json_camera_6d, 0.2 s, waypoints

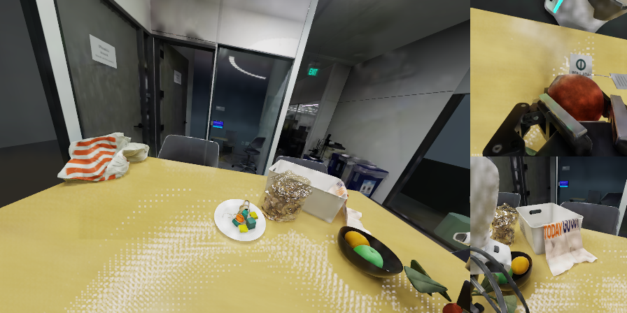R 529 386 289, -40 92 1, -90 -39 -20, 63. Camera 444, 17 -93 -32
{"arm": {"position": [0.529, 0.386, 0.289], "rotation": [0.177, 0.088, -0.980, -0.900, -0.389, -0.198], "gripper": 0.063}}

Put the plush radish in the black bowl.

{"arm": {"position": [0.540, 0.309, 0.290], "rotation": [0.286, 0.150, -0.946, -0.896, -0.309, -0.320], "gripper": 0.023}}
